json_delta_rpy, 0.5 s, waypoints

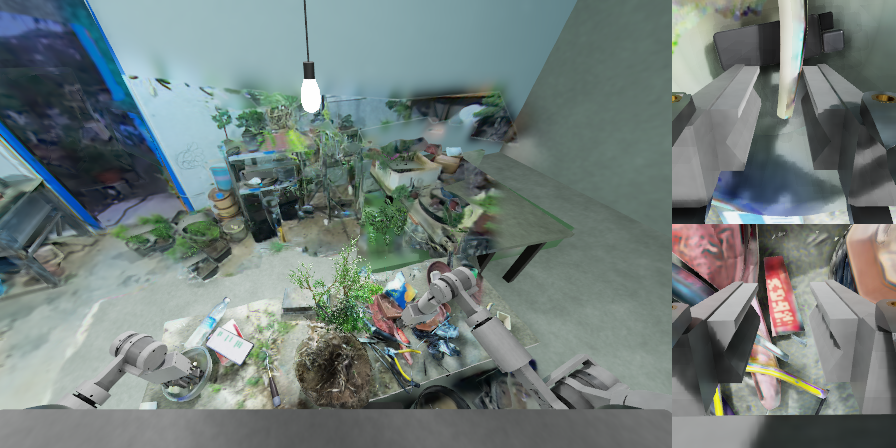R 484 -276 104, 17 0 -99, 20 -98 4, 26. L 314 497 47, 1 -1 -100, 30 -96 1, 22. Base. Camera 105 0 978, 73 0 -68, 0 -100 0

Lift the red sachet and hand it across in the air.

{"right": {"position": {"x": -4.4, "y": -2.4, "z": -38.5}, "rotation": {"roll": 0.4, "pitch": 7.3, "yaw": 9.9}, "grip": 0.07}, "left": {"position": {"x": 4.0, "y": -6.9, "z": 61.1}, "rotation": {"roll": 0.6, "pitch": -5.7, "yaw": 1.9}, "grip": 0.52}, "base": {"forward": 0.0, "left": 0.0, "turn_left": -0.1}}
